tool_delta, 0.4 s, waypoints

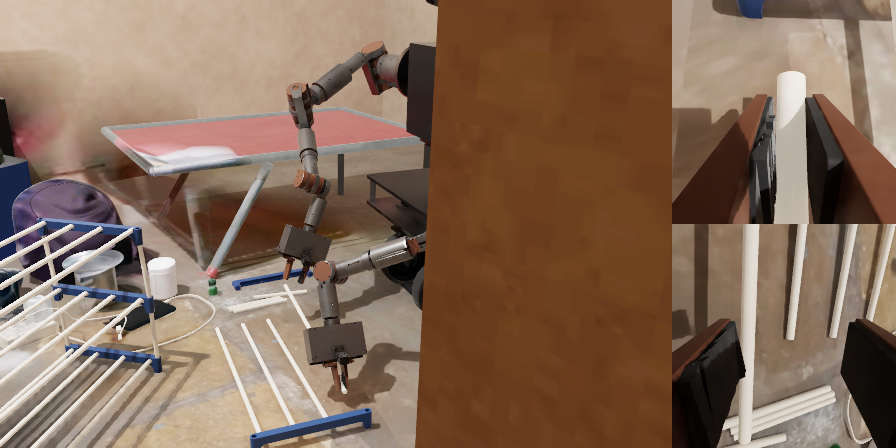R -126 804 1739, -32 89 -34, -82 -44 -38, 44. L 14 903 1329, 16 82 -55, -94 -5 -34, 11. Camera 958, 0 34 94, 100 0 0

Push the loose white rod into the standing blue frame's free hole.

R491460542488524504499 L525497535499504500489
